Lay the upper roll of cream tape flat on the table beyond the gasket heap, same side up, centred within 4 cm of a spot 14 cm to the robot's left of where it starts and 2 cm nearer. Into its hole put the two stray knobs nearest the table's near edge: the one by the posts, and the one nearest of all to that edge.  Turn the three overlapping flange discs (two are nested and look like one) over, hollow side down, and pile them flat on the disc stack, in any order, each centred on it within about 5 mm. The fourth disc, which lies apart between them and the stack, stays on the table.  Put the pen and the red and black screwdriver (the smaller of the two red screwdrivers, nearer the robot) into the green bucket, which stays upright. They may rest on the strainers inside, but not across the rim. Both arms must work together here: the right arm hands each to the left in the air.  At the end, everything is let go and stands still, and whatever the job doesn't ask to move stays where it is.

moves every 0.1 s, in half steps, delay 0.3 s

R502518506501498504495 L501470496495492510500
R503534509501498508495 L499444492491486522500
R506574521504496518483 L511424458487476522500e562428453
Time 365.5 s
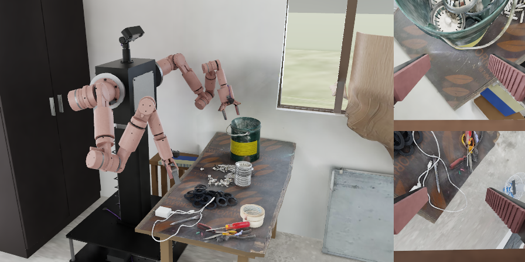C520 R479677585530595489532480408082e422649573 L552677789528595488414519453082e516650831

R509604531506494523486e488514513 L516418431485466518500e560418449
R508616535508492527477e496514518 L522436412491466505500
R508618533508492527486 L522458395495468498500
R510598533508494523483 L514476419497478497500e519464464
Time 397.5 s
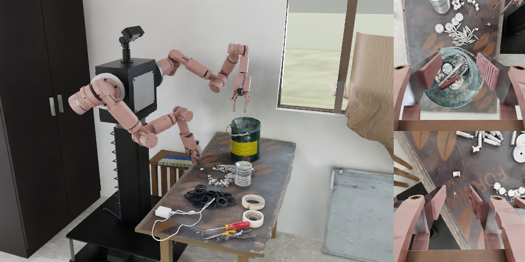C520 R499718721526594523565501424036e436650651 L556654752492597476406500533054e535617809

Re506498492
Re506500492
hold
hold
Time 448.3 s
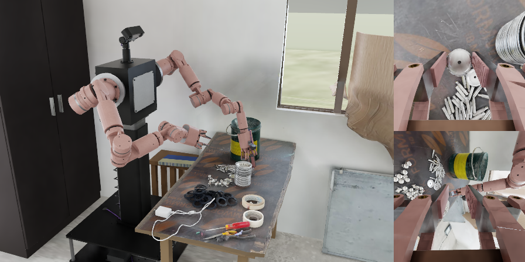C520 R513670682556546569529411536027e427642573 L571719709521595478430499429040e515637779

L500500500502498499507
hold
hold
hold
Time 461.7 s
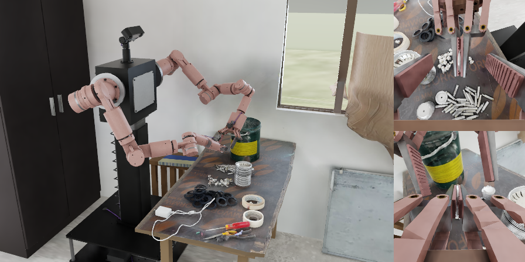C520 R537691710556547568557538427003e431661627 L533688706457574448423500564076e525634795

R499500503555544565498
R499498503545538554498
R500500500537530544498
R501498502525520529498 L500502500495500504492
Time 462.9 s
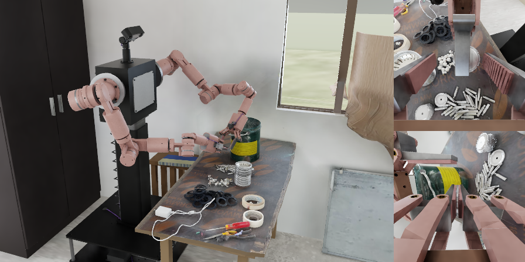C520 R537691711557546568471589464003e426662644 L534689706455571446423500563069e525634796

L491500503500500500488
L487500505500500500488
L489500504500500500488
L493502505500500500495
L497502503500500500479
L498500501500500500481
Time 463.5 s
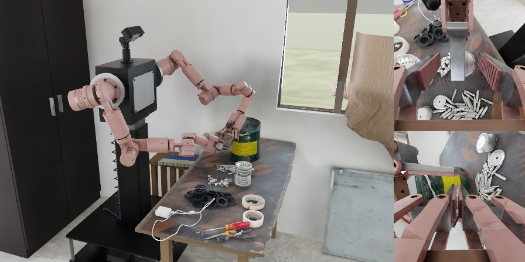C520 R537691711557546568471589464003e426662644 L531688706454570445423500564056e524636797

L500500500500500500489
hold
hold
hold
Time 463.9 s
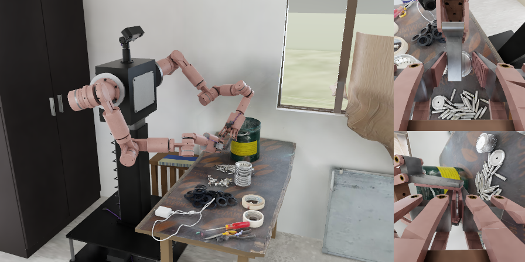C520 R537691711557546568471589464003e426662644 L531688706455570445423500564040e524637797

L500500500500500500506
hold
hold
hold
R500500500500500500516
R500500500500500500516
R500500500500500500514
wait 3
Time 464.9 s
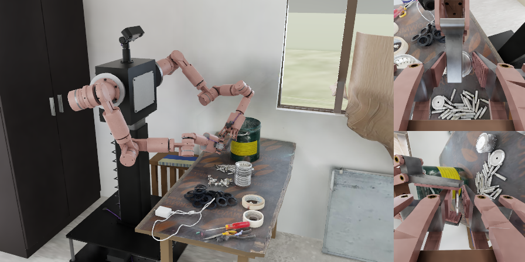C520 R537691711557546568471589464017e425662644 L531688706455570445423500564040e524637797

hold
R493494492
R486488484
R471476466498500501509 L508506510
R461468450498502501509 L516514520
R453462438500502500508 L526518527504486501500
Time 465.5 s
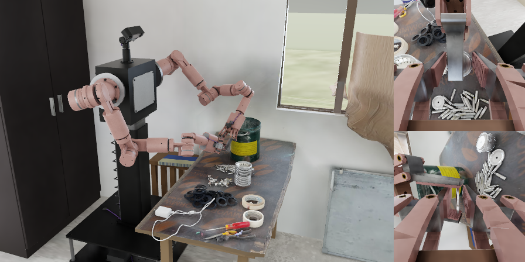C520 R535689709556546569471589464017e424663643 L531688706455570445423500564040e524637798

R446458432 L535520532511472500500
R445456428 L536516530517456500500
R444454427 L533510522522442501500
R453462438 L530508519522438501500
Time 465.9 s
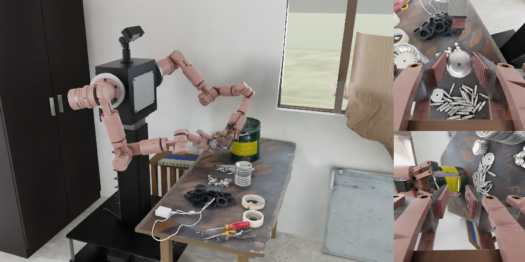C520 R525681697556546569470589465027e418667637 L536691712460572444417497556040e523640802

R463470450 L531508521523438500500
R475480466 L531506521523440500500
R486488478 L529504517523440500500
R492494490 L529506517523440500500
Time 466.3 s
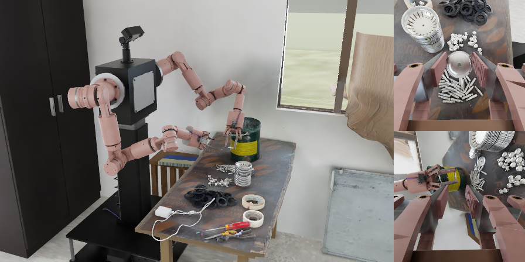C520 R516673686556546569470589465027e415670630 L543693716483581444402491516040e519647808

L529504517521440499500
L531504516521440499500
L531504515522440501500
L529514504517454500500
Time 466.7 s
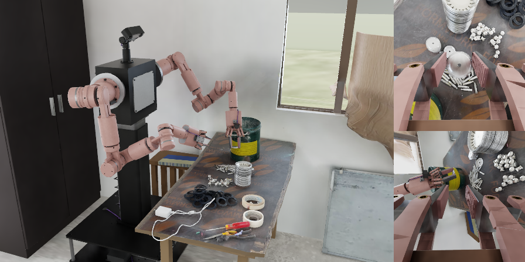C520 R513671682557546568471589464027e414670627 L550695721506590457406491468040e515650804

L528522494513466500500
L529536485509480501500
L529546473503494501500
L524544477
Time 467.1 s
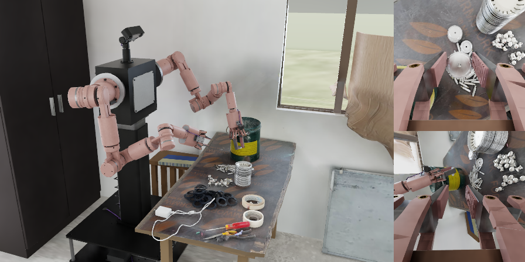C520 R513671682557546568471589465027e414670627 L558698723520595477428499431040e513648793

L521538482
L514524486
L508514493
L503506497
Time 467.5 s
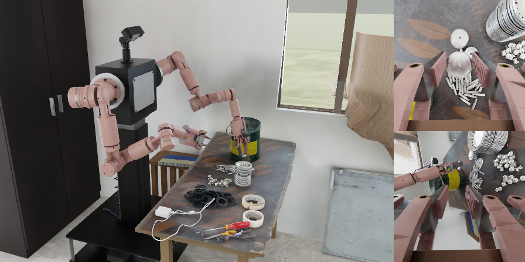C520 R513671682557546568471589465027e414670627 L563707718520596479430499428040e513646789

hold
hold
hold
L503504497
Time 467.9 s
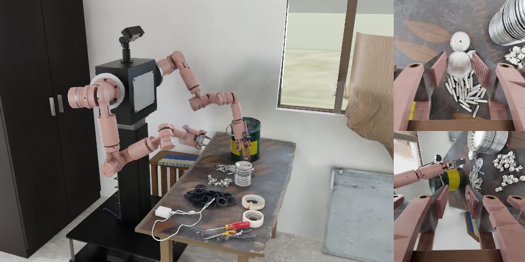C520 R513671682557546568471589465027e414670627 L564709717520596479430499428040e514645787

L506506494
L514514485
L520520478
L524522477
L527524474
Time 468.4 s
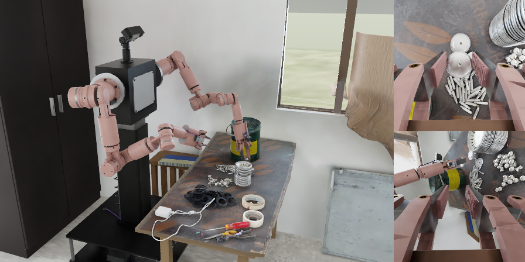C520 R513671682557546568471589465027e414670627 L566711715521596479430500428040e514643786

L519520481
L511512488
L506510492
L506510494
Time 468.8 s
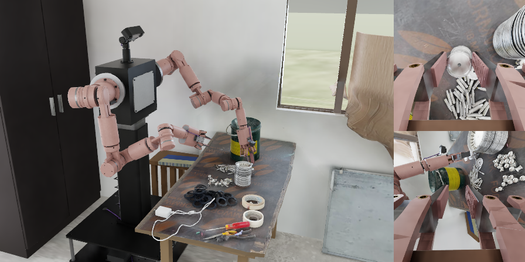C520 R513671682557546568471589465027e414670627 L571715711521596479430500428040e515638781

L503506497
L501502497
hold
hold
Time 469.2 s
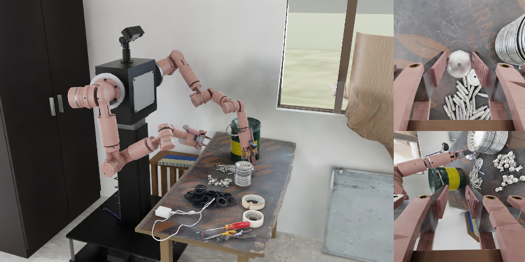C520 R513671682557546568471589465027e414670627 L572717710521596479430500428040e515635779

hold
hold
L500502500
L500504500
